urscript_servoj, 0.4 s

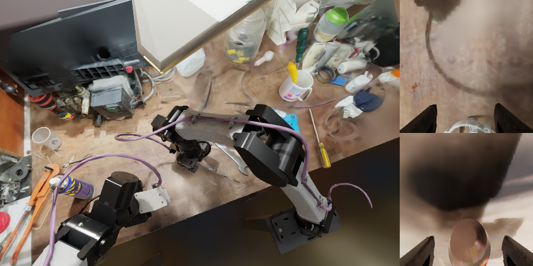R joints 40 133 97 -70 0 0, 283 -73 20, -21 -17 -96, 64 -77 0, 57. L joints -41 78 38 -25 -1 52, 226 121 84, 34 -27 -90, -93 -1 -36, 48. Camera 97 -9 700, 39 -14 -91, -34 -94 0
servoj([0.6985, 2.3248, 1.7013, -1.2225, -0.0047, 0.0054]) # right
rq_move(93) # right
servoj([-0.7087, 1.3531, 0.6594, -0.4320, -0.0238, 0.9092]) # left
rq_move(118) # left

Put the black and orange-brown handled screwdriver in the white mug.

servoj([0.6960, 2.3190, 1.6852, -1.2047, -0.0053, 0.0026]) # right
rq_move(90) # right
